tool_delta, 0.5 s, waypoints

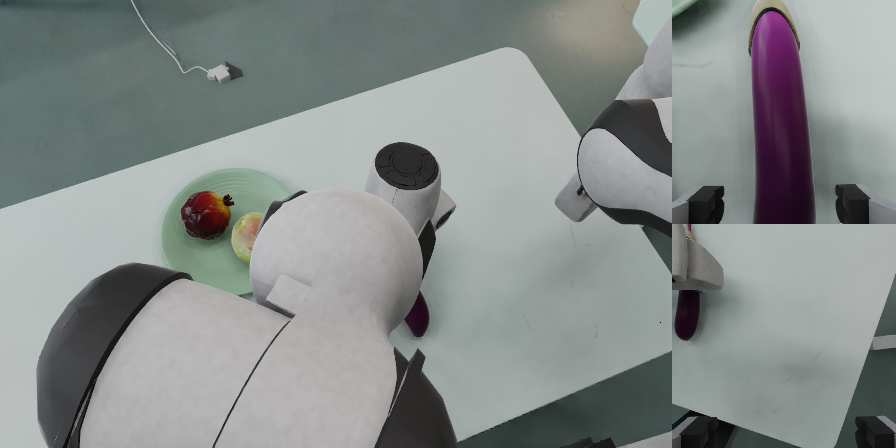R 321 651 367, 0 100 0, 76 0 65, 76. L 74 867 346, -1 100 -1, 75 1 66, 61. Camera 921, 0 90 43, 100 0 0

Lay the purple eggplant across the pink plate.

R500500500500500500502 L503508531498501499499
